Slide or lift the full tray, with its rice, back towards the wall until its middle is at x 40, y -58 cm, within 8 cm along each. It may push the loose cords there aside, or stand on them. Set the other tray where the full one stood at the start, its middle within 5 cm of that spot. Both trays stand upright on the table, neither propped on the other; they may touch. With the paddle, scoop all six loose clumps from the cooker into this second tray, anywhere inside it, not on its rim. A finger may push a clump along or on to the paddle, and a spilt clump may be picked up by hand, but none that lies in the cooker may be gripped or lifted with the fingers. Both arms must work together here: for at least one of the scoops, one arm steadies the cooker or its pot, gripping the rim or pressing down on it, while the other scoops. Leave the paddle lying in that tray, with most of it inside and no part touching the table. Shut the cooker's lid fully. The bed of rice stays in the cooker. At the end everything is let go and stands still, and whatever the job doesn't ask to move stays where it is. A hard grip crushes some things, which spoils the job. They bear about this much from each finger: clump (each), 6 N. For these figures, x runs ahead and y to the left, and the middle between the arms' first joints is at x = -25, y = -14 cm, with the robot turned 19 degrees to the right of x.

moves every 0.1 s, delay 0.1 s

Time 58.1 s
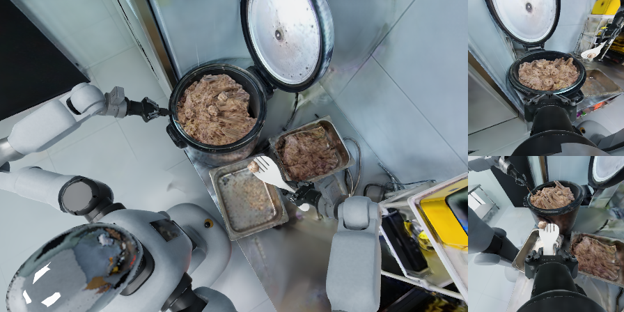C574 R546731286451578538574516565035e551636182 L443735358575564517520501402000e315686290

R496536501498499497490 L498505499
R495538501498499497490 L498505499
R496526499 L497505499
R496526500498499499490 L497505499
R497533502498499497490 L498505499
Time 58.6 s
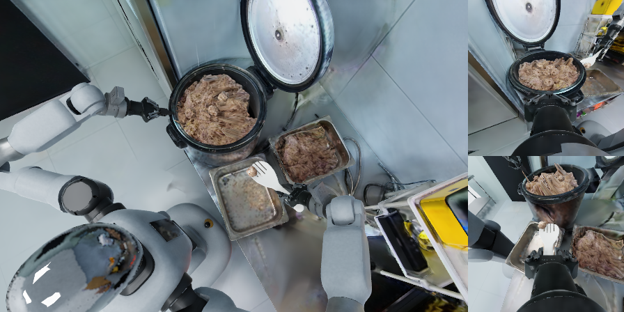C574 R545747286454582535575514565035e554639187 L443735358575564517520501402000e315686290

R496539500497499497490 L498505499
R495525499 L497505499
R495525500498499498490 L497505499
R497532503497499495490 L498505499
R493536501496498496490 L498505499
